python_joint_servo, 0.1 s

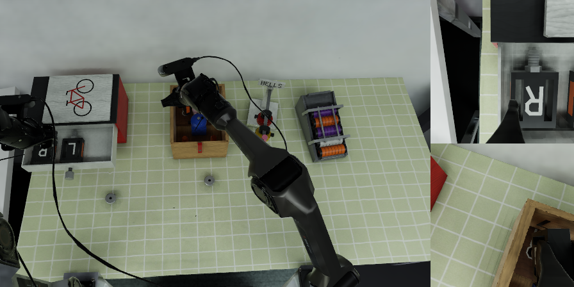R joints 35 136 -126 -10 52 18, 509 27 125, 50 19 -84, 36 -93 0, 18. L joints 15 96 -74 -6 59 18, 360 388 156, 24 0 -97, 3 -100 0, 63. Camera -1 -7 909, 41 -6 -91, -5 -100 4
right.servo_j([0.619, 2.373, -2.200, -0.178, 0.909, 0.321])
right.gripper.move(0.018)
left.servo_j([0.269, 1.673, -1.298, -0.103, 1.022, 0.308])
left.gripper.move(0.063)

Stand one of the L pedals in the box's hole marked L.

right.servo_j([0.619, 2.375, -2.196, -0.179, 0.905, 0.324])
right.gripper.move(0.004)
left.gripper.move(0.062)
